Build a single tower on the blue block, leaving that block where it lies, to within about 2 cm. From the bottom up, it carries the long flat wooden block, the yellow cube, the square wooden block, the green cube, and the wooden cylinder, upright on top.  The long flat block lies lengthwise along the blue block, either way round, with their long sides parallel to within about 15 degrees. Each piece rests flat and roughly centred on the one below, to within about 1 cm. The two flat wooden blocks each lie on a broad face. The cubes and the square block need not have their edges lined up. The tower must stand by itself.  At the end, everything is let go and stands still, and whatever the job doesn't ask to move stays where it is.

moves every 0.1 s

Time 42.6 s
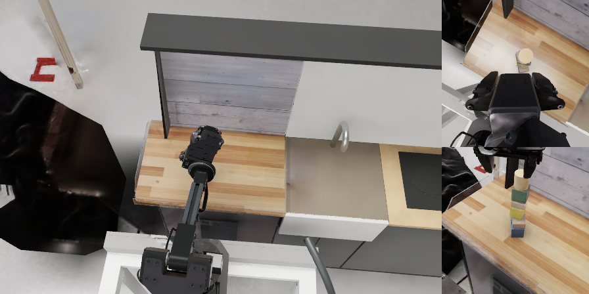C559 R488703370483591538409501458050

hold
hold
hold
hold
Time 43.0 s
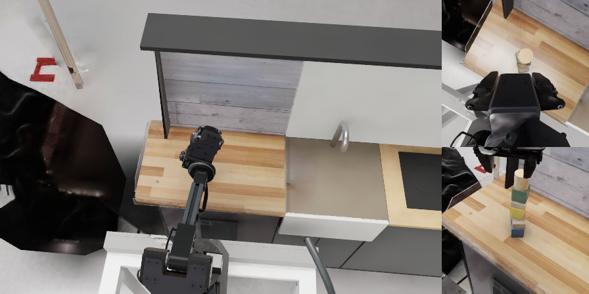C559 R488702370483591538409501458050

hold
hold
hold
hold
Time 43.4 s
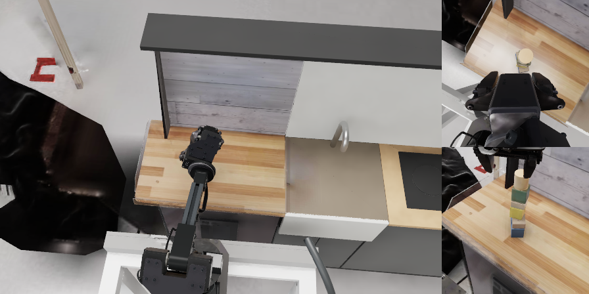C559 R488702370483591538409501458050

done
